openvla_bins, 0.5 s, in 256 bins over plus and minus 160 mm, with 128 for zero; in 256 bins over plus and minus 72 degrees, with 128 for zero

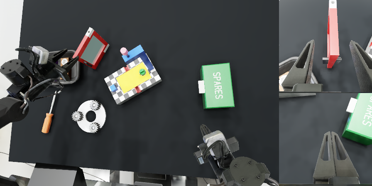R 183 101 521, -20 -65 73, 89 -43 -14, 0. L -243 -132 642, 55 -71 45, 84 49 -24, 49. Camera 730, -22 -11 -97

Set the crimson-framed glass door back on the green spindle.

128 128 128 127 128 128 0 136 123 134 128 128 128 131
